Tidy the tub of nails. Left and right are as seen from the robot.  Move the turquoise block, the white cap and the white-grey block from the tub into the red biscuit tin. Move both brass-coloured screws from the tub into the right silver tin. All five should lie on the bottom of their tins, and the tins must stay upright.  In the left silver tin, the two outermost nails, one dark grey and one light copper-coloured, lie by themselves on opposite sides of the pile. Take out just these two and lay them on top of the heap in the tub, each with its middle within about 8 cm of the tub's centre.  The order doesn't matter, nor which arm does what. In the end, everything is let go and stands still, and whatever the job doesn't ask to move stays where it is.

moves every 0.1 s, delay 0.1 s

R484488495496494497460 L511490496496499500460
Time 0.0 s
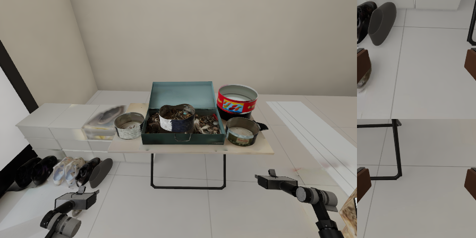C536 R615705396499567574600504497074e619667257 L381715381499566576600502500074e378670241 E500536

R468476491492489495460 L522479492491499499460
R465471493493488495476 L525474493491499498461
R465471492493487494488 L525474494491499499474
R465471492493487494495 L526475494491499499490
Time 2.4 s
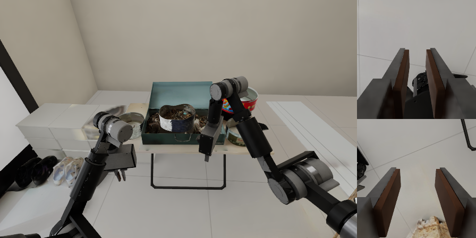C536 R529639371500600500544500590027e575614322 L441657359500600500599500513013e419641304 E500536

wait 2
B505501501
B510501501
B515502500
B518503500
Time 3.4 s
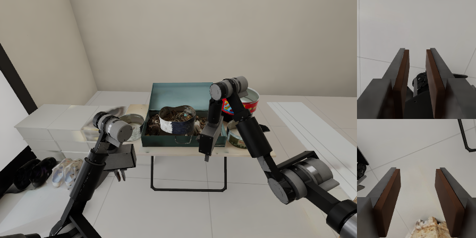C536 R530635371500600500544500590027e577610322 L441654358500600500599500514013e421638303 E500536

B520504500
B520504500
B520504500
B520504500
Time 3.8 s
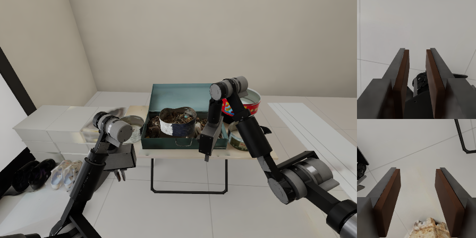C535 R534633375500600500544500590027e580608326 L445651362500600500599500514013e424636307 E500536

B520504500
B520504500
B520504500
B521504500
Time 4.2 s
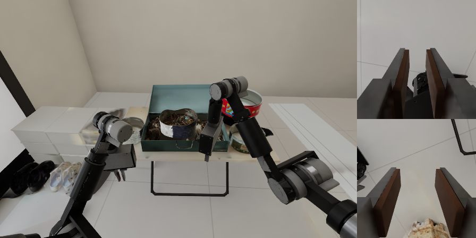C535 R529636370500600500544500590027e575611321 L440654356500600500599500514013e419639302 E500536

B521504500
B521504500
B520504500
B520504500
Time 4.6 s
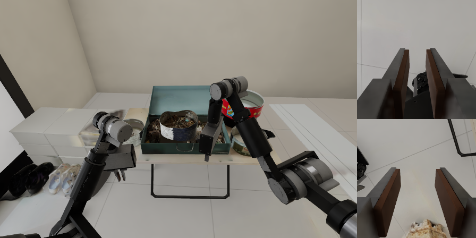C536 R528637369500600500544500590027e574612320 L439655356500600500599500513013e418640301 E500536

B520504500
B520504500
B520504500
B520505500
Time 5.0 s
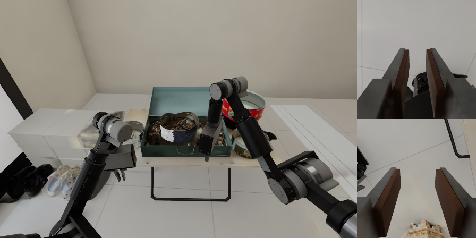C536 R528634370500600500544500590027e575609321 L440652357500600500599500514013e419637303 E500536

B520505500
B520505500
B520504500
B520504500
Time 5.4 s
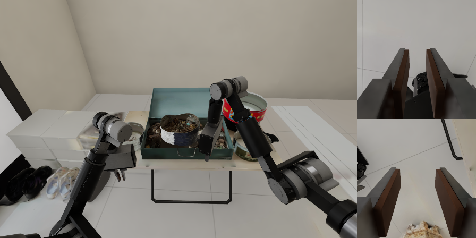C535 R529633371500600500545500589027e574608321 L440651359500600500599500512013e418636304 E500536

B521504500
B521504500
B521504500
B520504500
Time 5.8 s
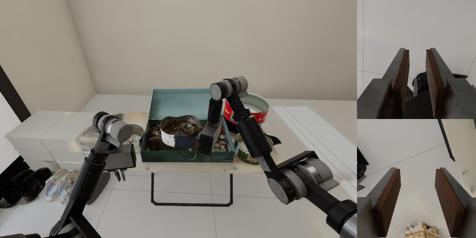C536 R531636369500600500543500590027e578611321 L442654355500600500599500515013e422639300 E500536

B520504500
B520504500
B520504500
B520504500
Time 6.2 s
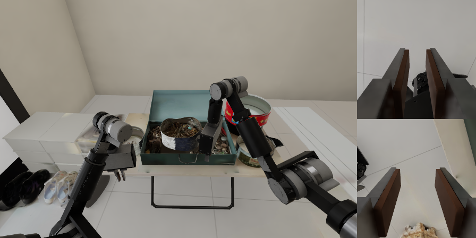C536 R530636370500600500543500590027e577611321 L441654356500600500599500514013e421639301 E500536

B520504500
B520504500
B520504500
B520504500
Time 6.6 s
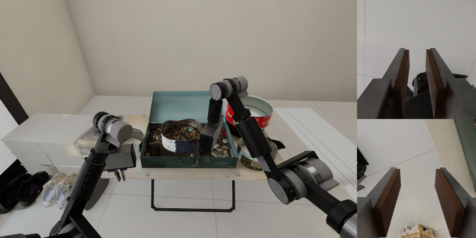C536 R530639373500600500544500590027e577613324 L442657360500600500599500514012e421641305 E500536

B520504500
B521504500
B521504500
B521504500
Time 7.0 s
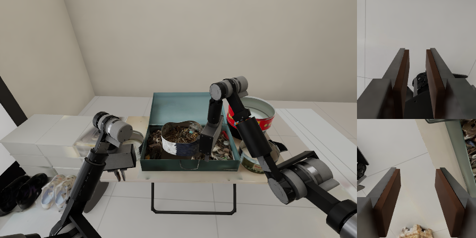C537 R526637367500600500545500590027e573612318 L437655355500600500599500513012e416640300 E500536

B520504500
B520504500
B520504500
B520505500
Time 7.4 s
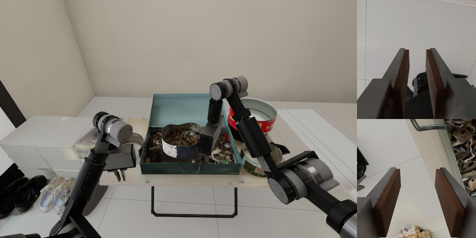C536 R531635369500600500543500590027e578609321 L442653356500600500599500514012e422637300 E500536

B520505500
B520505500
B520504500
B520504500
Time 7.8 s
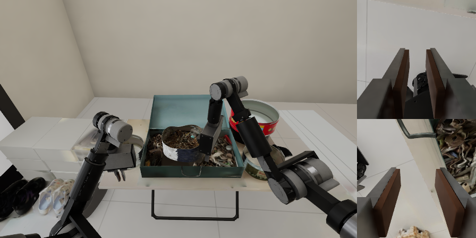C536 R530635372500600500544500590027e577610323 L441653359500600500599500514012e420638304 E500536

B520504500
B520504500
B520504500
B520504500
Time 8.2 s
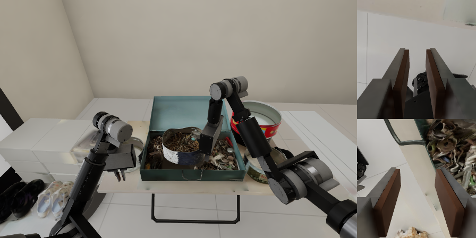C536 R529636370500600500544500590027e576611321 L441654356500600500599500514012e420639301 E500536

B520504500
B521504500
B521504500
B521504500
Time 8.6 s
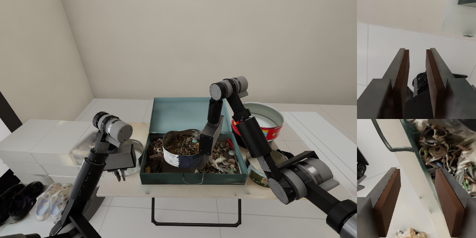C536 R529635371500600500543500590027e576610323 L441653357500600500599500515012e421638302 E500536

B520504500
B520504500
B520504500
B520504500
